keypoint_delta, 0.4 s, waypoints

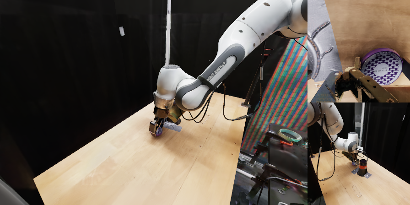R 14 458 503, -16 99 1, -55 -9 -83, 66. Camera 469, 0 49 87, 100 1 0

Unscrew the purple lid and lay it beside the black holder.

R500503501513502517489497482
